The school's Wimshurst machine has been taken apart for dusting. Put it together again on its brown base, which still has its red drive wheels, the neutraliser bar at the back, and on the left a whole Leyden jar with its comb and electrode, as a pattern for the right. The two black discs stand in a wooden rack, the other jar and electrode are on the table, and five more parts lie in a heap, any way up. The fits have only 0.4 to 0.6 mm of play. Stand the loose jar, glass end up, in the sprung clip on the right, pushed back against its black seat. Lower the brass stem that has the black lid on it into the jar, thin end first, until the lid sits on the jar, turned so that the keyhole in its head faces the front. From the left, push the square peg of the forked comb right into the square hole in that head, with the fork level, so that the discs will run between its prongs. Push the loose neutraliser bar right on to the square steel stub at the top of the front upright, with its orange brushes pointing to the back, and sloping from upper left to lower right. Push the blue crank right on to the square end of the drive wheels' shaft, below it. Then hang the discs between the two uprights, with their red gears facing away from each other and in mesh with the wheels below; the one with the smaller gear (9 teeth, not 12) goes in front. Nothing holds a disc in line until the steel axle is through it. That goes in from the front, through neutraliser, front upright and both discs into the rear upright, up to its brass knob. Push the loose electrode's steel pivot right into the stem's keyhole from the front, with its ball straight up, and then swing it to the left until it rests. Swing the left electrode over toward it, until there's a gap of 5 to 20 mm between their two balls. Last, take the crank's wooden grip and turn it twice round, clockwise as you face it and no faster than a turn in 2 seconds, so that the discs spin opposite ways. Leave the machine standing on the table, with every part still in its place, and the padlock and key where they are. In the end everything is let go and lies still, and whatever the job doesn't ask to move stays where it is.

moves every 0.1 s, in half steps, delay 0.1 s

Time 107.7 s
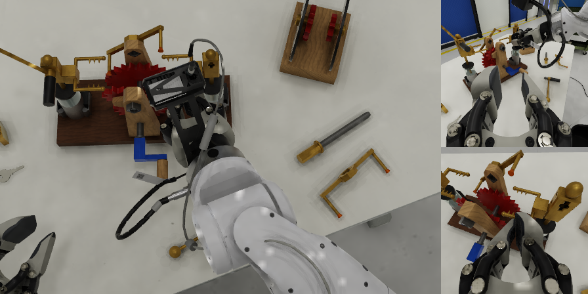C571 R480701339464541583592499540000e568683240 L445685283561493579579499439029e412653170

L477534473490494504500
L476536470489494506500
L476538470488496508500
L482530475491498505500
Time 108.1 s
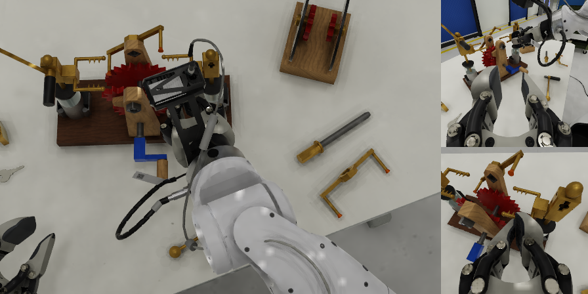C571 R480701339464541583592499540000e568683240 L444687282561495579579499439029e417657167

L484520482495496502500
L487510490
L493506495
hold
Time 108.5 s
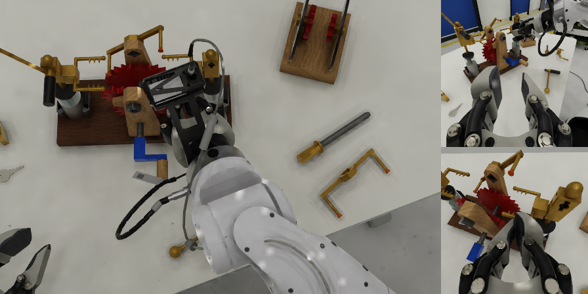C571 R480701339464541583592499540000e568683240 L443689279560498580580498440029e418658165

hold
hold
hold
hold
